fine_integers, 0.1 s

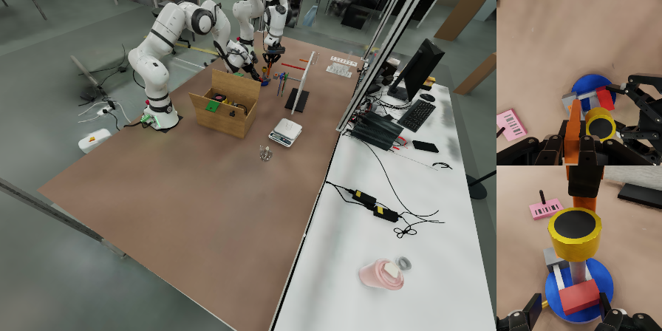R 291 199 30, 57 42 -71, 60 -80 1, 70. L 351 222 143, -9 10 -99, -80 -60 2, 15. Camera 847 -1159 868, -23 55 -81, 88 47 7
29104,19911,3014,-25656,-8572,-10632,7037,35082,22247,14325,-27614,13886,1902,1475

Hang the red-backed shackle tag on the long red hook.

29450,19365,3032,-25679,-8461,-10693,6974,35089,22276,14299,-27608,13893,1894,0
